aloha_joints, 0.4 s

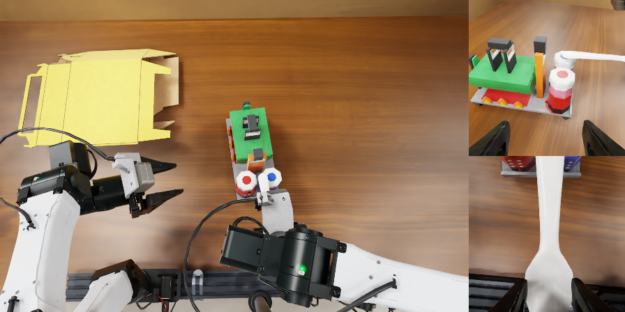R joints 74 74 60 -72 15 66, 97 -53 153, 26 -1 -97, 12 -99 5, 33. L joints 19 70 41 -64 72 91, 207 145 196, 27 -91 -31, -96 -29 1, 52. Camera 61 29 791, 31 -1 -95, -2 -100 0
[0.328, 1.224, 0.724, -1.110, 1.248, 1.594, 0.54, 1.295, 1.292, 1.052, -1.263, 0.266, 1.156, 0.35]

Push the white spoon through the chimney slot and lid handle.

[0.328, 1.224, 0.724, -1.110, 1.248, 1.594, 0.54, 1.297, 1.279, 1.077, -1.259, 0.288, 1.156, 0.21]
